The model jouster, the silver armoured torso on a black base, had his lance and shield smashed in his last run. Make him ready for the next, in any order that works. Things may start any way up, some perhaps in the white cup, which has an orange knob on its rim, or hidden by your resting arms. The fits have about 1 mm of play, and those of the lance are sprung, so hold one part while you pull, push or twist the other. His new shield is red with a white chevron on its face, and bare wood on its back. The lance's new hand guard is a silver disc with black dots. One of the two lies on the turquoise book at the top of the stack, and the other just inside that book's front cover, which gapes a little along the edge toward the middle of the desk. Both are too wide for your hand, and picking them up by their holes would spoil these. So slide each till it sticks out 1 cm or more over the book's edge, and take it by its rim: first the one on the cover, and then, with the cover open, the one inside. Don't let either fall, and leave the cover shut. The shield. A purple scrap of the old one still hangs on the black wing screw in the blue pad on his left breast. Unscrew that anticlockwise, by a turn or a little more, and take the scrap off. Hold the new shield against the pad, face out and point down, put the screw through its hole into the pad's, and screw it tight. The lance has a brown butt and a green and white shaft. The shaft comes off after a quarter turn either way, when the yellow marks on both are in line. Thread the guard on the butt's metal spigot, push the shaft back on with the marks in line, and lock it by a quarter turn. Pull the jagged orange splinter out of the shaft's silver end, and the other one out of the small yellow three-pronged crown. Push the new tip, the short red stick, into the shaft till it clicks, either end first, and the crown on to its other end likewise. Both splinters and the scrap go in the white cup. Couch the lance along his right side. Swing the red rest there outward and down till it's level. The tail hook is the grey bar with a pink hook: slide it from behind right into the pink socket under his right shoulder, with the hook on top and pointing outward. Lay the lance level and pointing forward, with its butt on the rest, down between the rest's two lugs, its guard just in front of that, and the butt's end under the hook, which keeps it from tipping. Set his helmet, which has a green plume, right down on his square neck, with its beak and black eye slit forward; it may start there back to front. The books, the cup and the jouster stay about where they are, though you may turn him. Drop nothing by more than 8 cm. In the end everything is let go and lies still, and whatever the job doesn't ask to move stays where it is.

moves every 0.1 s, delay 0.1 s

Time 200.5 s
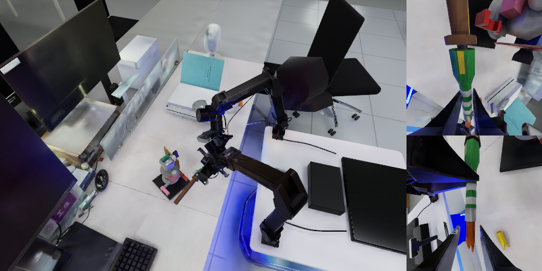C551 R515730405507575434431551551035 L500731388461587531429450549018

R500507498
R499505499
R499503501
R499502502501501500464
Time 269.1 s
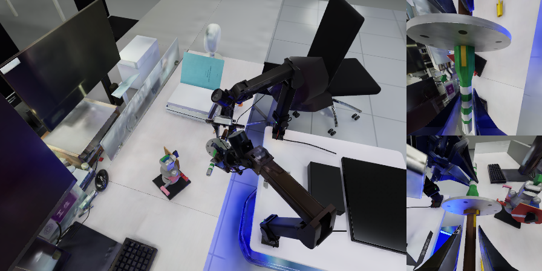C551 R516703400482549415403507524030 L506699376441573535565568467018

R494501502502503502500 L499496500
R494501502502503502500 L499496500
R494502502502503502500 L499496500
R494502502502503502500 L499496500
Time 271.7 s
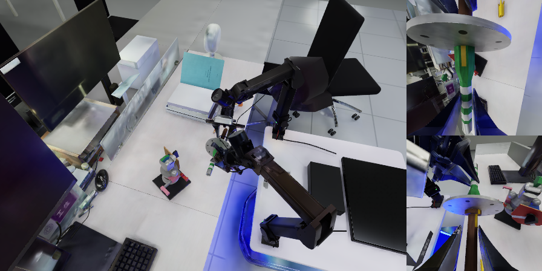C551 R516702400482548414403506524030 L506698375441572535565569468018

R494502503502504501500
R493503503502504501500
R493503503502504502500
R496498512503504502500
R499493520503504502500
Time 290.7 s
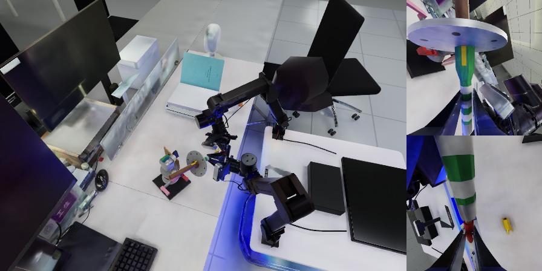C551 R523729407527585454429549550013 L501715389408508538511411545018

R491495494496500505490 L503501504
R491495494496500505490 L502501504
R493496497496500505490 L503501504
R495498499496500505490 L503501504
R497499500496500505490 L502501503
R498499500496500505490 L501500502
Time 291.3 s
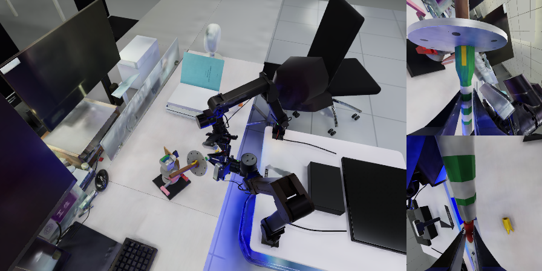C551 R524730407526585454428549549013 L502716390408508539512412545018

R497498499496500504490
R498498500497500504490
R499499501497500503490 L498499498
R498499501498500503490 L498499497
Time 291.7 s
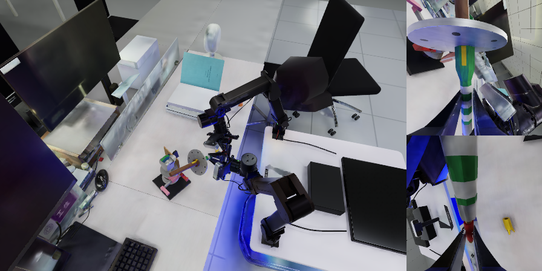C551 R525730407525584453428549549013 L503716391410509542513412545018

R497498500498500503490 L497498496
R497497500498500503490 L497498496501497500490
R497497499 L497498496501497500490
R497497499 L497498496501497500490
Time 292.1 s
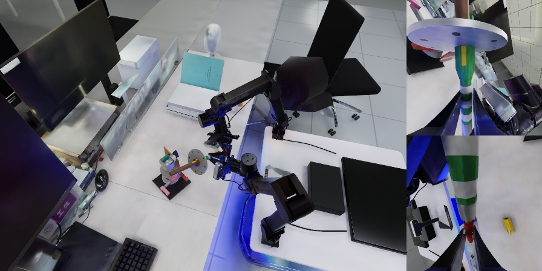C551 R525730408524584452427549549013 L503716391410509542513412545018

R497497499 L497498495501497500490
R497497499 L497498495501497500490
R497497499 L497498496501497500490
R497498500 L497498496
R498498500 L497498497
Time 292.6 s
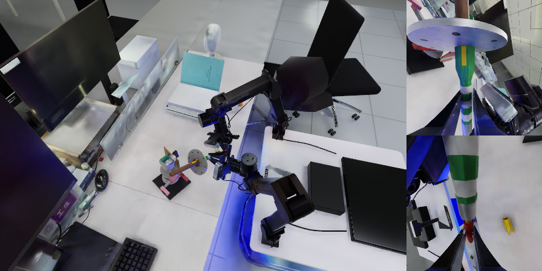C551 R525730408524584451427548548013 L503716391410509542512411545018

R498499499 L497499497
L497499497
L497497497
L497497497
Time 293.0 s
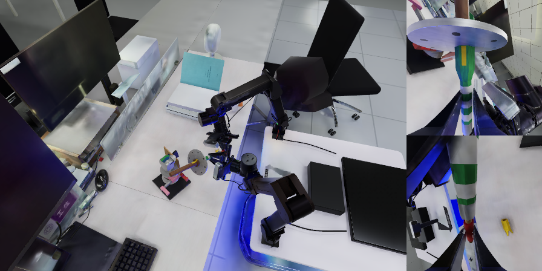C551 R524730407522584450426548548013 L503716391410509542512412545018

L497497497
L497497496
L497497496
L497497497
L497497497
L497497497
L497497497
L497497497
L498497497
L498498498
L499498498
L499499498
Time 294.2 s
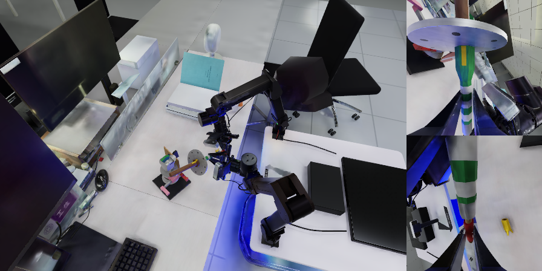C551 R524730408522584450426548548013 L503716391409509541512411545018

L499499498
R499500500501500499490
R499500498501501498490
R498500498 L500499499
R497499499500501500490 L500500500
R497498498 L500500500500500500490
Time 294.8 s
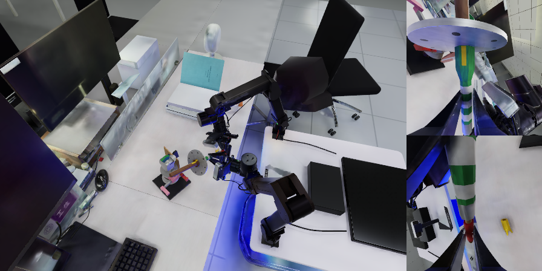C551 R523729407523584450427548548013 L502716391409509541512411545018

R497498497 L500500501
R497498496499500501490 L501501502499502500490
R497499495 L502503502
R496499494498500501490 L502504502
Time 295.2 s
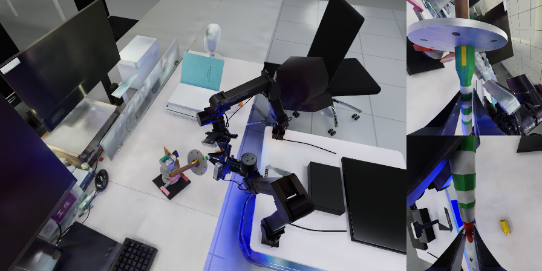C551 R522728407522584450427548548013 L502716391409508541512411544018

R495498494 L503504503498503500490
R493497492496500502490 L504505505497504499490
R491495490495500503490 L506507507497505499490
R489494489494500505490 L508509509496507498490
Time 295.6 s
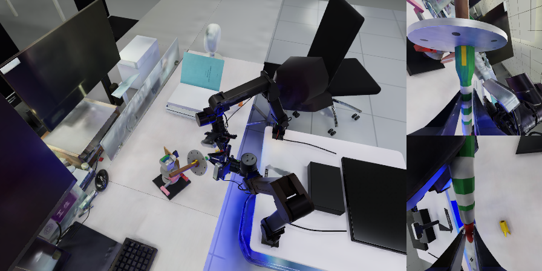C551 R521728406522584450427548548013 L502716391409508540512411545018

R487492487493500506490 L509509511496508498490
R487492487493500507490 L510511512496509498490
R484490485492500508490 L512513514495511497490
R485491486492500508490 L512512514495511497490
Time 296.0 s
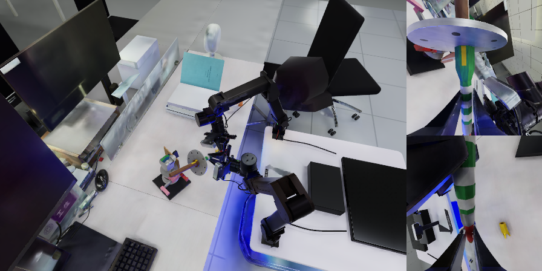C551 R520728405521583449427548548013 L502716391409509540511412545018

R486491486492500507490 L512512514495511497490
R489493489494500505490 L510510512497509498490
R492495492496500504490 L508508510498507499490
R495496494497500503490 L507506508498506499490
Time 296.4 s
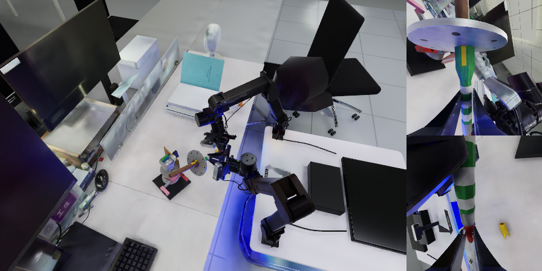C551 R520728405521583449426548548013 L502716390409509540511412546018

R496496495497500502490 L507505507498505499490
R498497496498500501490 L505504506499504500490
R500499498499500500490 L504502504499503500490
R501500499500500499490 L502500501500502500490
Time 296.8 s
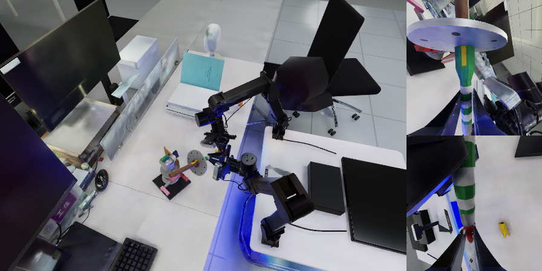C551 R520728405521584450427548548013 L502716391409509540511412545018

R503500500 L501500500500501500490
R502500500
hold
hold
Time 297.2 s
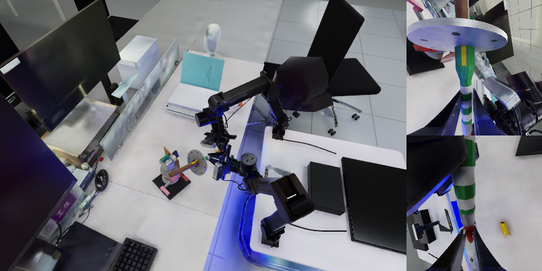C551 R521728405522584450427548548013 L502716391409509541512411545018

hold
R501500500500500499514
R500500500500500499514
R500500499500500500512
hold
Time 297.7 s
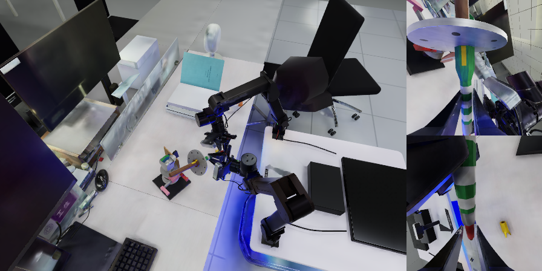C551 R521728405522584450427548549025 L502716391409509541512411545018

hold
hold
hold
hold
hold
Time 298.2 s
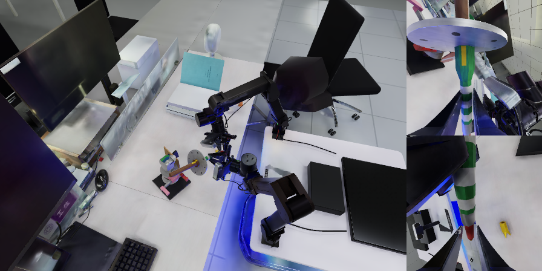C551 R521728405522584450427548548026 L502716391409509541512411545018

R498491506
R496481512
R495485518502497503500
R495496522505495505500
R494522526510489513508 L495500490502497498490
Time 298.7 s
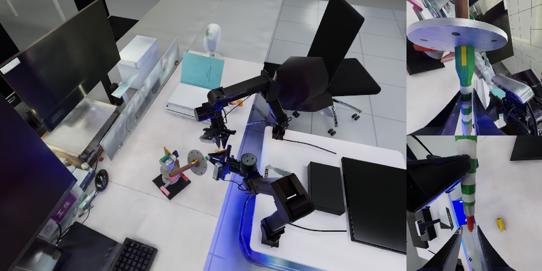C551 R519723409520584451425546548026 L502716391409509541512411545018

R493540528513484521508 L490499480505495496490
R492530519509488517505 L484501466509492493490
R491509507504494510500 L480503459511490491490
R492512509504493511500 L481504460511490490490
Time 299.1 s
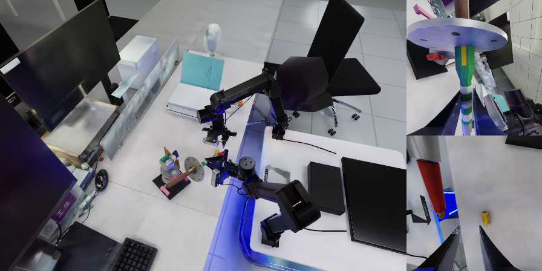C551 R518734417512592463413528541033 L498715382407510535505408538018

R494527517508489515500 L482504464510492490490
R492530518509489516506 L487505472508494491490
R490523514508491515506 L490505478506496493490
R491514509505493512505 L493505485504497495490
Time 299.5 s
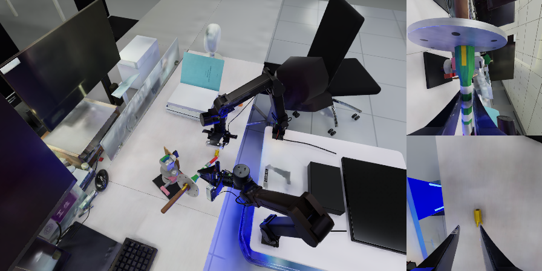C551 R517743422503596472406512533037 L492715368405515526492404526018

R493509507504495509500 L495503489503498496490
R495503504502497505500 L497503495501499497490
R496500503502499503500 L499502498
R497498502
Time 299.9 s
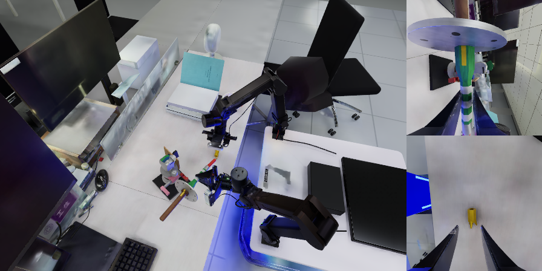C551 R516746424496597475404504528040 L490716365405518525487403522018

R498498501
R498498501
R498498501
R498498501
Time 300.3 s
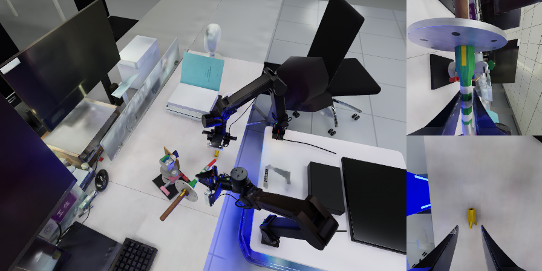C551 R516747424496597476404503527040 L490716365405519525487404523018

R498498502
R498498502
R498498501
R498498501
R498498502
R498498502
R498498502
R498498501
R498498502
R498499501
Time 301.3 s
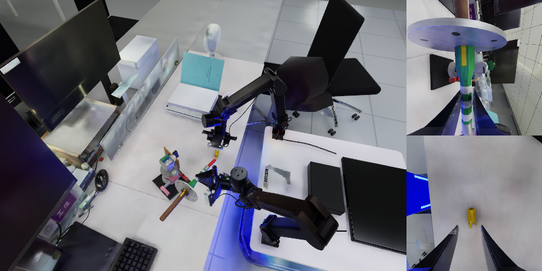C551 R515746424496597476404503527040 L490716365405519525487403522018

R498499501
R498499501
R499499501
R498499501
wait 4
R498507498500499501500
R498515495
R499514496
R500515496500499499500
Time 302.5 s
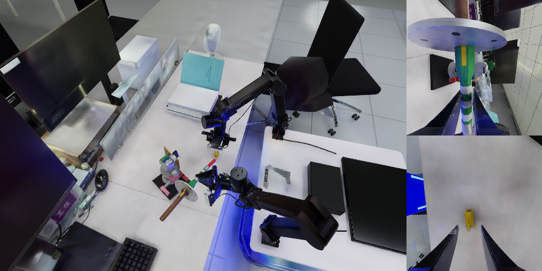C551 R514749423494597476404501527040 L490716365405519525487403522018

R499514496
R500513496
R501511496
R501510497500499500500
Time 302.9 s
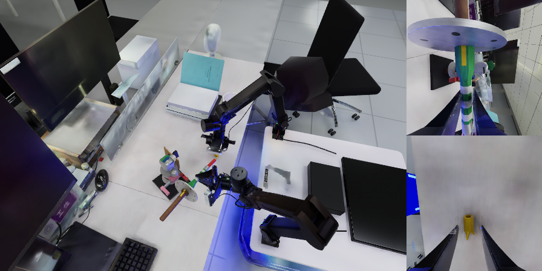C551 R514752422494597476403501526040 L490716365405519525487403522018

R501511498
R501510498
R501510498
R501509498
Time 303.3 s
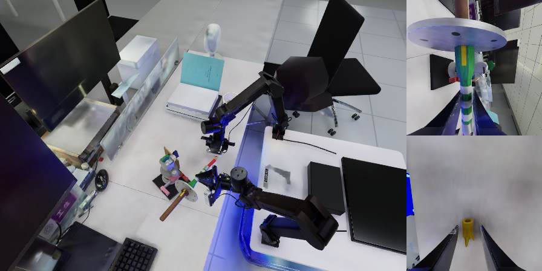C551 R513755421494597475403500525040 L490716365405519525487403522018

R502507499
R502505500
R502504500501500499460
R502503500501500499460
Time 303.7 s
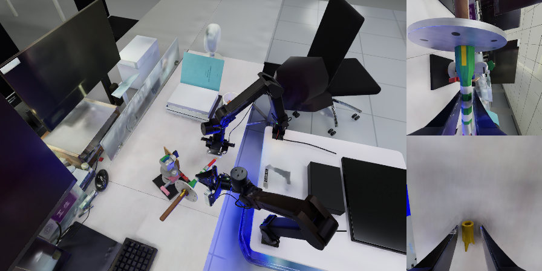C551 R513757421494597475403500525033 L490716365405519525487403522018

R502503500500500499474
R502503500500500499482
R502503500500500499482
R502503500500500499482
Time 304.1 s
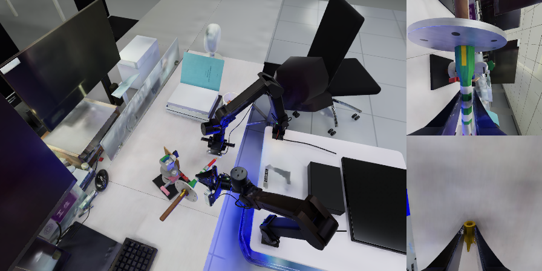C551 R513757421494597476403500525019 L490716365405519525487403522018

R502501500
R502499500
hold
hold
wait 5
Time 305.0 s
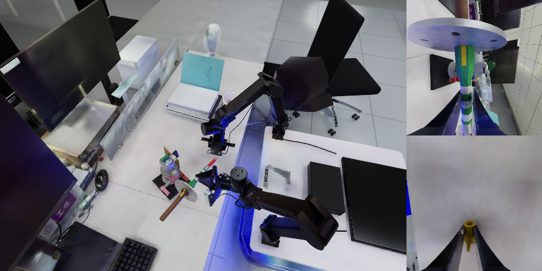C551 R514757421495597476403501525019 L490716365405519525487403522018

hold
R500490499
R500480499
R501468497499501500490
R502463494498502499490
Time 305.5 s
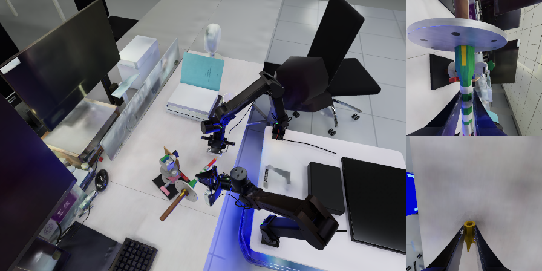C551 R514752421495597476403501525019 L490716365405519525487403522018

R503473495498502499490
R504474492496504498490
R504471489495507497490
R503465485493508498490
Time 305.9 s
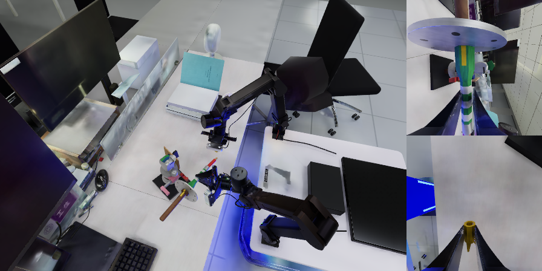C551 R514741418495596473404503529019 L490716365405519525487403522018

R503466481492509497490
R504469479491510496490
R504474480491509496490
R503480481491509495490
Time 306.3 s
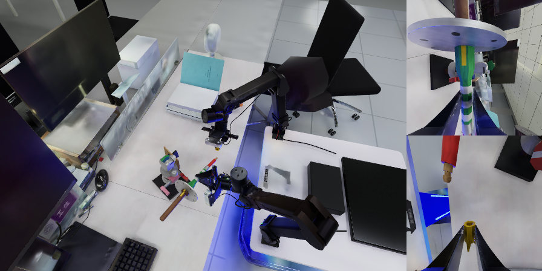C551 R515728411494593464408509538019 L490716365405519525487403522018

R502485481491509495490
R501489482492508496490
R500493486494506497490
R498497488495505498490
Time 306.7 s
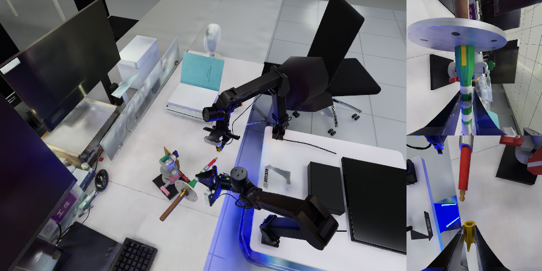C551 R516723405495590456413518546019 L490716365405519525487403522018

R498500488495505498490
R498503488495504498490
R498504489495503498490
R498503493497502499490
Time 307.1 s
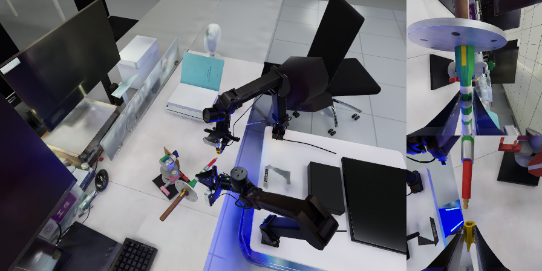C551 R516722402495588452416522549019 L490716365405519525487403522018

R498503493497502499490
R499504492497503499490
R499504492497502499490
R498502495
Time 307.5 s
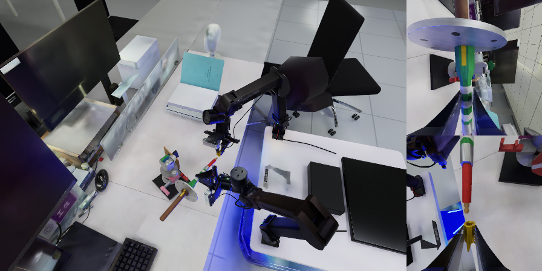C551 R516724400495586449418526551019 L490716365405519525487403522018

R498501497
R498502498
R498502498
R498501498
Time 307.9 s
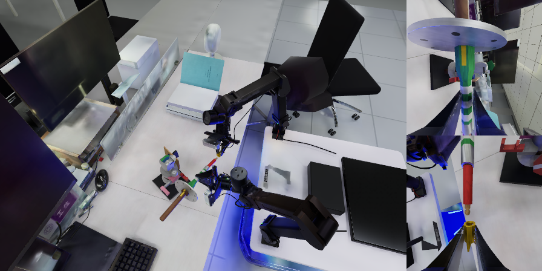C551 R516724399495586449418527551019 L490716365405519525487403522018

R498501498
R499501499
R499501499
R499501499
R498500499
R498500499
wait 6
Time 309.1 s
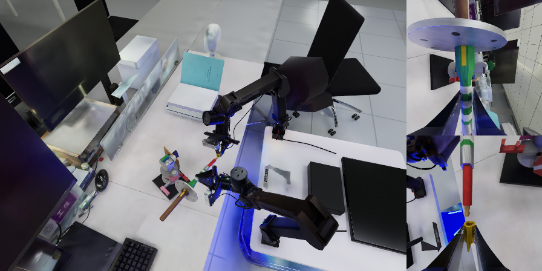C551 R516724399495585448418527551019 L490716365405519525487403522018

hold
R501500497500503499490
R503499494500505498490
R502499495501504498490
hold
R499500500
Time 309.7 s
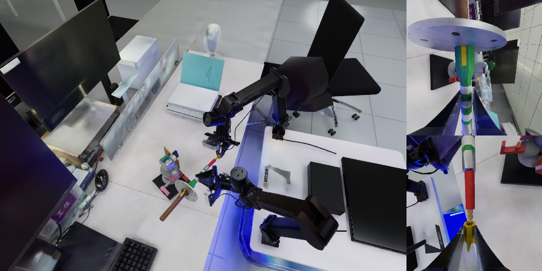C551 R516723397495585447421529554019 L490716365405519525487403522018

R499501499
R499501499
R499501500
R499501500
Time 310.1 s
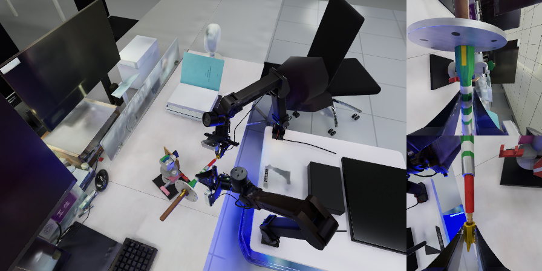C551 R515723396494585447421528554019 L490716365405519525487403522018

R499501499
R499501499
R500501499
R500501499
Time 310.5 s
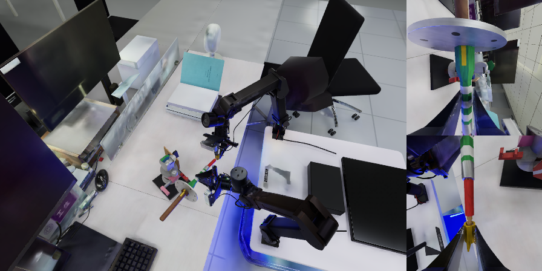C551 R514723395494585447421528554019 L490716365405519525487403522018

R500501499
R500502500
R500502501
R501504500
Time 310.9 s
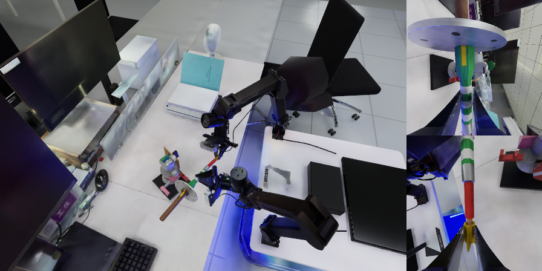C551 R514723394494585448421528554019 L490716365405519525487403522018

R501505500
R501504500
R501503500
R500501500
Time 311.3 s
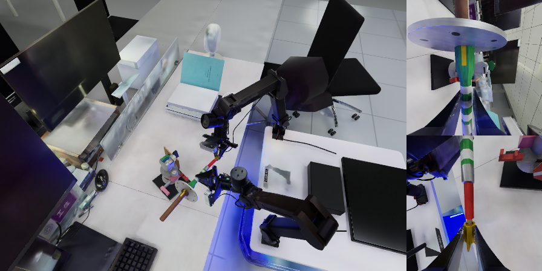C551 R514723394494585448421528555019 L490716365405519525486404523018

R500500501
R497497497500500501490 L500500502
R495495495499500502490 L501501504501502500490
R493494492498500503490 L503502506500504499490
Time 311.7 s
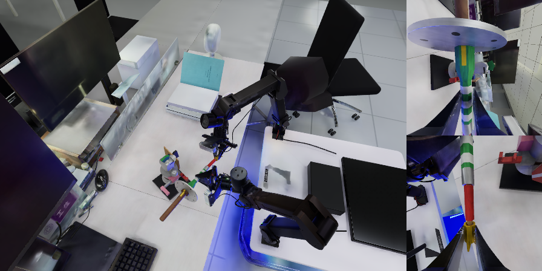C551 R513723393494585447421528555019 L490716365405519524487404523018

R491493489497499504490 L504503509500506499490
R490491487496499505490 L506505512500507498490
R489490487495499506490 L507506513499508497490
R488487485494499508490 L509508517499511497490
